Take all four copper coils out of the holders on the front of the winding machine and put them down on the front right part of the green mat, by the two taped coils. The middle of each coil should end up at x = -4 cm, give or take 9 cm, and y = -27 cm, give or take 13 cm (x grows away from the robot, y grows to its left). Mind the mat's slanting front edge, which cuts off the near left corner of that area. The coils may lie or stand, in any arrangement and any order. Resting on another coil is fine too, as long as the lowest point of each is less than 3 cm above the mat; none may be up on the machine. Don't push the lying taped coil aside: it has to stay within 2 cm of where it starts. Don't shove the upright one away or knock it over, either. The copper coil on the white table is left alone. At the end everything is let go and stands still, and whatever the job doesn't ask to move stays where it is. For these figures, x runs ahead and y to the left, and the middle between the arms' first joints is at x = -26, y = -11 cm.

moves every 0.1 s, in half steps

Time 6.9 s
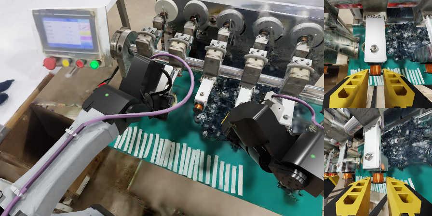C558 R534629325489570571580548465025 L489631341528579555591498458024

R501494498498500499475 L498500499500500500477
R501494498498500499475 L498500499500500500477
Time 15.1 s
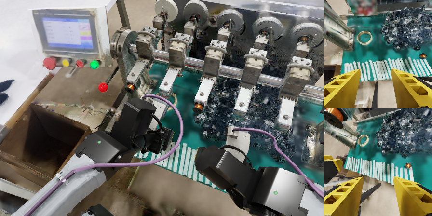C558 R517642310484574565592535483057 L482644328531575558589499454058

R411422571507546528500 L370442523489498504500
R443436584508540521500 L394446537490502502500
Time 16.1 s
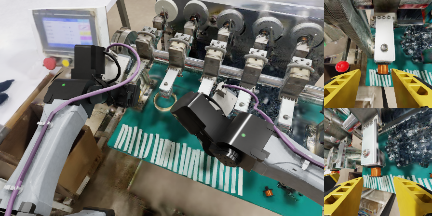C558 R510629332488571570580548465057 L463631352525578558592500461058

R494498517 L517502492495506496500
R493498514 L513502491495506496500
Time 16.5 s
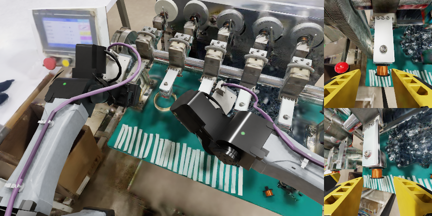C558 R510629333488571570580548465057 L463631353525578558592500461058

R497500512 L514502489495506496500
R498498510 L514500489495506496500
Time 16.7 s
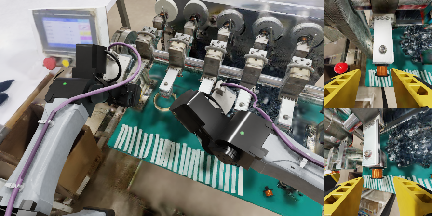C558 R510629333488571570580548465057 L463631353525578558592499461058

R498498510 L511502490495504496500
R498498510 L509502491495504497500
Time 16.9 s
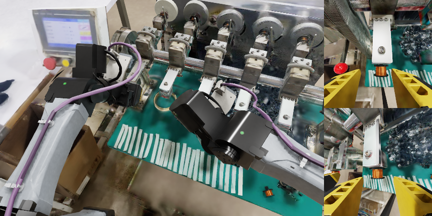C558 R510629333488571570580548465057 L464631353526577558592499460058

R498500508 L508504488495504497500
R498500508 L508504488495504497500
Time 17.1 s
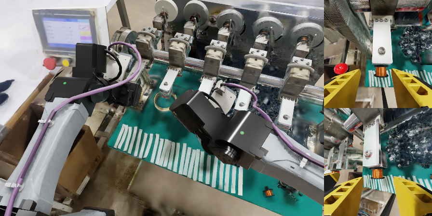C558 R510629333488571570580548465057 L464631353526577558592499460058

R498500508 L508506488495504497500
R498500508 L508506488495504497500
R498500508 L508506488495504497500
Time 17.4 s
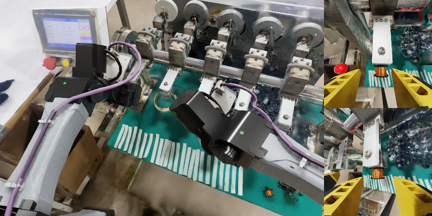C558 R509630333488571570580548465057 L464631353526577558592499460058

R498498508 L508506488495504497500
R501498507 L508506488495504497500
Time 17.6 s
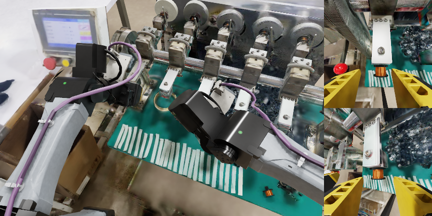C558 R509630334488571570580548465057 L464631353526577558592499460058

R502496505 L505506489
R502496505 L504504491
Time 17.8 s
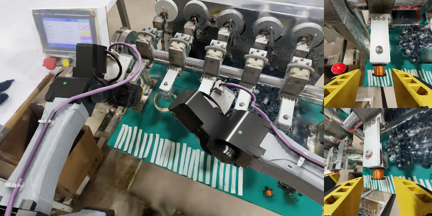C558 R509630334488571570580548465057 L464631352527578557591498459058

R502496505 L501502494
R502496505 L500502496
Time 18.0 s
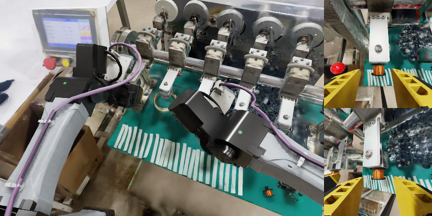C558 R509630334488571570580548465057 L464631352528578556591497459058

R502496505
R502496505
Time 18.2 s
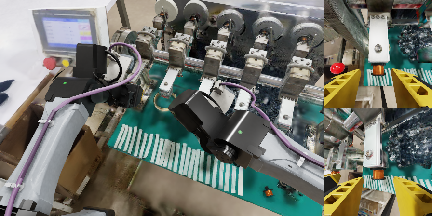C558 R509630334488571570580548465057 L464631352528578556591497459058

R502496505
R503498504
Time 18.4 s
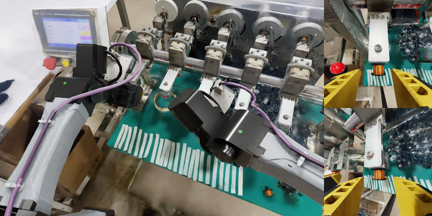C558 R509629334488571570580548465057 L464631352528578556591497459058

R503500504
R504500502
R504500502
R504500502
R504500502
R504500502
R504500502
R504500502
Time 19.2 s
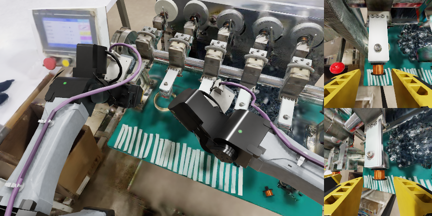C558 R509629334488571570580548465057 L464631351528578556591497459058

R505500504503500499460 L504498497500500500460
R506500505503500499460 L506498496500500500460
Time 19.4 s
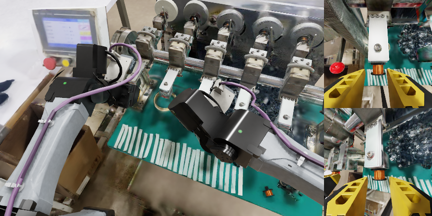C558 R509629334488571570581548465032 L465631351528578555591497458031

R506500505503500499462 L506498496500500500462
R504498506504502502475 L498498499501496503476
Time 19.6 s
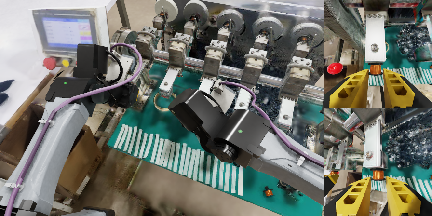C558 R509630334489571570581547465025 L465631351529578555590496457024

R504498506504502502476 L498498499501496503477
R504498506504502502476 L500498500501496503477
R498498490 L491498482
R490498473 L484498464
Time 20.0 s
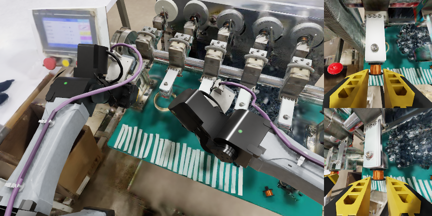C558 R509630334489571570581547466025 L465631351529578555590497458024

R483502443 L478502430
R480504415503500499490 L472506399502500501490
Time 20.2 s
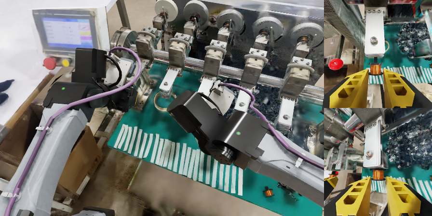C558 R509630334491569572581547465025 L464631346528578556591497458024

R512524386498492495490 L518528382500506500490
R546544360490482489490 L563552390497514501490
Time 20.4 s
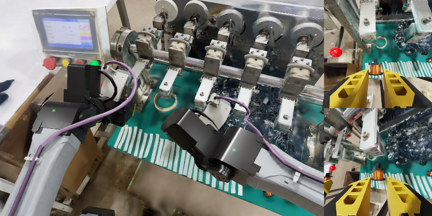C558 R509635324491571570585542468025 L466632336531577556589498454024

R597552382492480483490 L604576410495516502490
R616536418500480487490 L615584430495510502490
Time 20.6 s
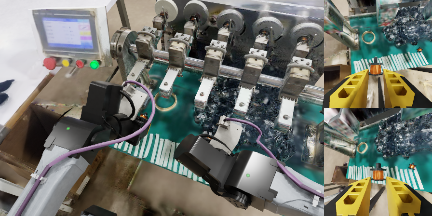C558 R518642313495575566590532470025 L477639325537580548582496443024

R615534435502474490490 L612576451502502501490
R610538444502472490490 L612564464508496497490
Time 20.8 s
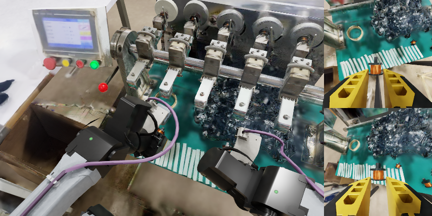C558 R530646308497576565593526474025 L487646318539582542577496437024

R606546444500468487490 L616558470511494494490
R602552442500466487490 L620562475512492493490
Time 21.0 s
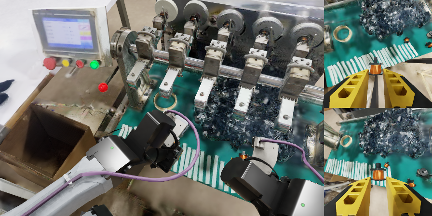C558 R540651303498577564596519480025 L497651312541582540573497432024

R601556439498464486490 L623564474512492493490
R601558439498464486490 L627562474513494491490
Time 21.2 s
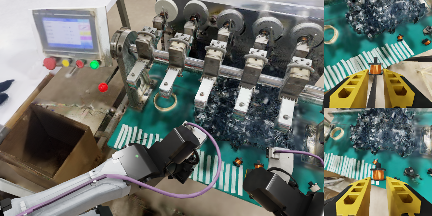C558 R551657298499578562598513486025 L507657307541583538570498428024

R598560442498464486490 L628560476512494488490
R593566442499464484490 L626560475513496486490
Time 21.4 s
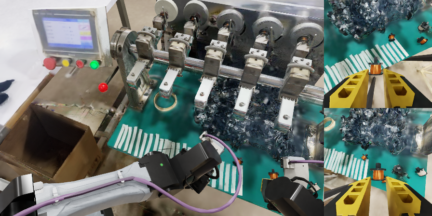C558 R559660294499579562599508490025 L515662303542583537567499426024

R582574448498466486490 L620562479511494485490
R569580453497468488490 L618558480512494484490
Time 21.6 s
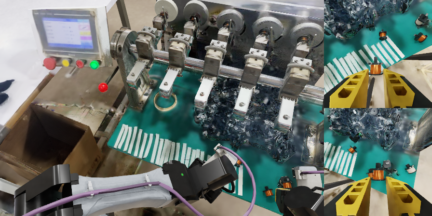C558 R570668288501580560600501497025 L525672297541584534564500423024

R542576467499474493490 L603548493513490482490
R522570477501476498490 L590536500512488479490
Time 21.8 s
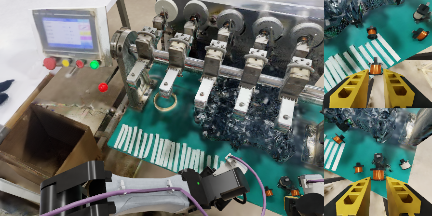C558 R576675285503581559600496501025 L531679294542584534562500422024

R499556488502480505490 L570524511512486479490
R490544498504486511490 L555518515511486481490
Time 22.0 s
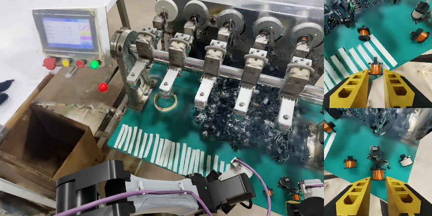C558 R578680283503582557600493504025 L535683293543583534563500422024

R481532502507488514490 L543512516510486483490
R480524506508492515490 L534508516511488485490
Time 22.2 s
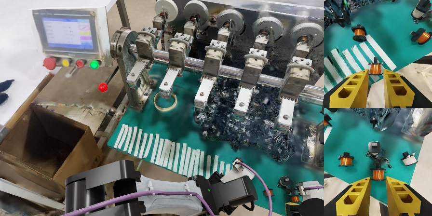C558 R578683283503582557600493506025 L537685293544583535563499422024

R480518506508492515490 L530504516510488487490
R480514506508494515490 L524506516510488489490
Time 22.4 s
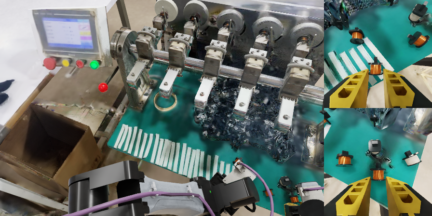C558 R578684283502582558600493506025 L538685293546581536563499422024

R480508506507494514490 L517506517508488493490
R480504504507496514490 L510506516507488494490
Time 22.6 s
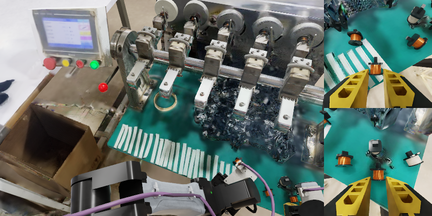C558 R578684283501581559600494507025 L540685293547580536563498423024

R480502504505496513490 L508506517506488496490
R483504503505496513490 L506506516506488496490
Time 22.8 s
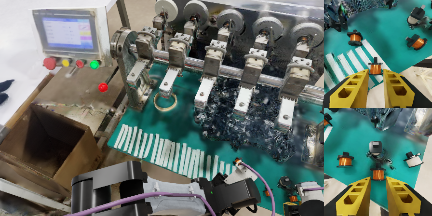C558 R578684283501581559600494507025 L540685293547580537564498423024

R484504501503496512490 L504506515506490496490
R484504501504496511490 L503506517506490496490
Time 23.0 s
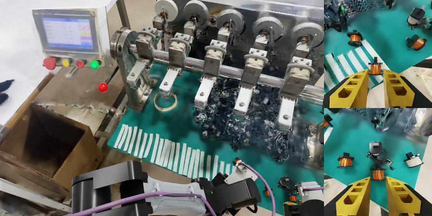C558 R578684283500581559600495506025 L540685293547580537564498423024

R485504499504496511490 L503506517506490496490
R485504499504496511490 L501506516506490496490
R485504499504496511490 L501506516506490496490
R485504499504496511490 L501506516506490496490
R485504499504496511490 L501506516506490496490
R487504500504496511490 L501506516505490498490
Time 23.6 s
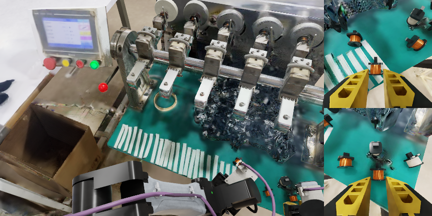C558 R578684283500581559600495506025 L540685293547580537564498423024

R487504500504496511490 L501506516505490498490
R487504500502496510490 L501506516505490498490
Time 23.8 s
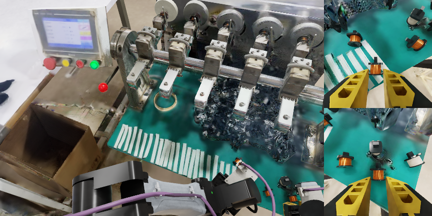C558 R578685283500581559600495507025 L540685293547580537564498423024

R487504500502496510490 L501506516505490498490
R487504500502496510490 L501506516505490498490
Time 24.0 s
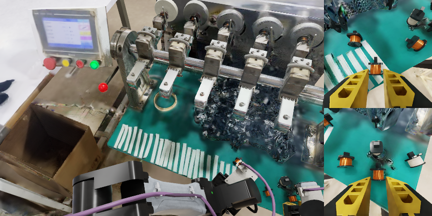C558 R577685283500581559600496507025 L541685293548580537564498423024

R487504500503496508490 L499506515505490498490
R487504499501496507490 L499506513504492500490
